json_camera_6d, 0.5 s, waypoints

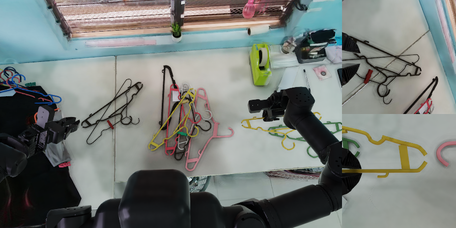R 445 17 1170, 5 36 93, -9 -93 37, 6. L -408 34 1065, 37 -29 88, 86 47 -21, 17. Camera 1162, -1 -39 -92
{"right": {"position": [0.445, 0.017, 1.170], "rotation": [-0.994, 0.105, 0.009, -0.094, -0.925, 0.367], "gripper": 0.006}, "left": {"position": [-0.408, 0.034, 1.065], "rotation": [0.352, -0.836, -0.421, 0.858, 0.468, -0.212], "gripper": 0.017}}

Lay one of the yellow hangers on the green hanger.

{"right": {"position": [0.581, 0.022, 1.196], "rotation": [-0.999, -0.024, 0.045, 0.039, -0.930, 0.367], "gripper": 0.000}, "left": {"position": [-0.408, 0.034, 1.065], "rotation": [0.352, -0.835, -0.422, 0.858, 0.468, -0.212], "gripper": 0.018}}
